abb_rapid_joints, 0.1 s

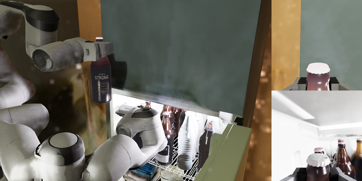R joints 99 -97 -92 -117 155 191 157, 572 -94 259, 69 72 -4, 72 -69 -8, 29. L joints -35 -21 -29 -128 83 85 -65, 352 -126 594, 82 57 8, 57 -82 0, 29. Camera 84 -994 684, 43 85 -31, 89 -45 0
T_ROB_R: MoveAbsJ [99.4,-97.3,-92.4,-117.0,155.2,190.5,156.8], vmax, fine, tool0;
T_ROB_R: g_MoveTo 29.1;
T_ROB_L: MoveAbsJ [-35.0,-20.6,-28.7,-128.3,83.1,85.2,-64.6], vmax, fine, tool0;
T_ROB_L: g_MoveTo 28.9;

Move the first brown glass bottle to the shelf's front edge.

T_ROB_R: MoveAbsJ [100.4,-97.8,-93.3,-115.7,154.5,190.6,156.5], vmax, fine, tool0;
T_ROB_R: g_MoveTo 0.0;
T_ROB_L: MoveAbsJ [-35.0,-20.6,-28.7,-128.3,83.2,85.2,-64.6], vmax, fine, tool0;
T_ROB_L: g_MoveTo 0.0;
